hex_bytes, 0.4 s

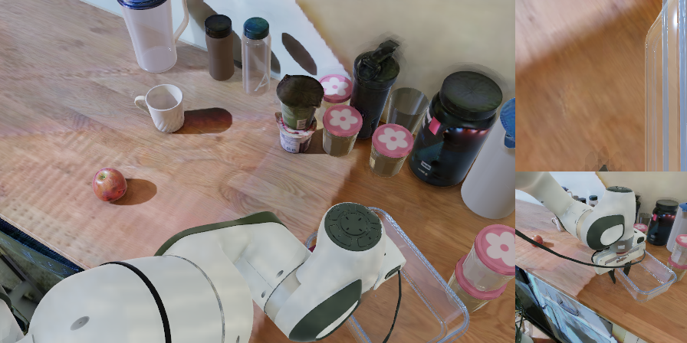R 145 846 314, 9 99 6, 86 -11 50, 44. Camera 882, 0 81 59, 100 0 0

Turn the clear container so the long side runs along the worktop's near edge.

82580280280080080071D
